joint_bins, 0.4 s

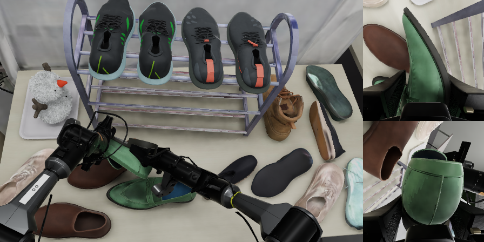R joints 39 93 -43 -24 -31 -108, 311 32 208, 55 78 -30, -31 52 80, 68. L joints -25 97 -70 5 51 -90, 345 150 173, 32 -7 -95, 84 -44 32, 62. Camera -3 6 1046, 43 -10 -90, -5 -99 9

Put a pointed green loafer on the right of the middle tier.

127 128 127 127 129 132 71 128 128 128 128 128 128 70
